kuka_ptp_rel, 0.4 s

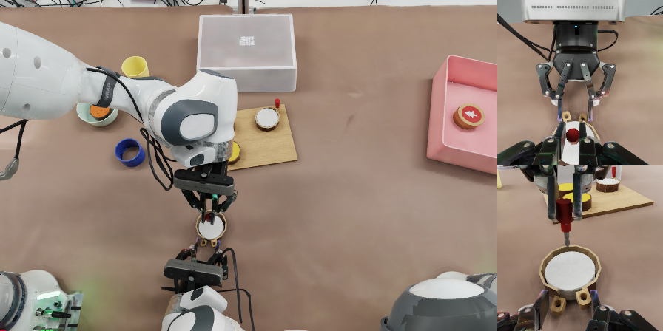R joints 108 52 -17 -93 -46 117 138, 134 96 20, 81 -11 -57, -13 -99 -1, 47. L joints -19 31 -38 -115 -10 113 136, 189 89 106, -64 10 -76, 13 99 1, 14. Camera 19 -15 867, 37 1 -93, 0 -100 0

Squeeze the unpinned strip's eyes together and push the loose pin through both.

R: PTP_REL {A1 0.06, A2 -0.12, A3 0.05, A4 -0.04, A5 0.02, A6 -0.12, A7 -0.01}
R: GRIP(31.4)
L: PTP_REL {A1 0.00, A2 -0.39, A3 -0.43, A4 -1.29, A5 -0.40, A6 1.02, A7 -0.08}
L: GRIP(0.0)
